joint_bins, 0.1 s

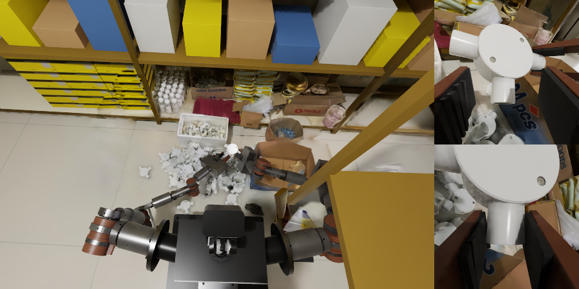R joints -43 66 22 -99 6 69 5, 544 -127 320, 75 25 -61, 66 -29 69, 23. L joints -97 -93 141 -84 53 23 -83, 514 -32 330, 70 -67 -23, -57 -73 38, 42. Camera -89 23 1607, 47 0 -88, 3 -100 2

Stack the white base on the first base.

129 128 128 127 129 130 128 0 128 128 128 128 128 128 128 148
